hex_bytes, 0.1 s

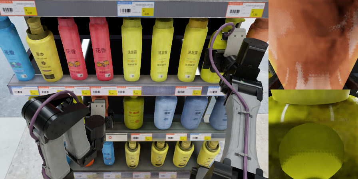R 288 420 586, 0 21 98, 100 0 0, 82. L -130 690 559, 0 16 99, 100 0 1, 59. Camera 810, 1 72 69, 100 -1 0

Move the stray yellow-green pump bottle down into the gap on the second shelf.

7FA8008018008008008847C37D27808867E5816C9C
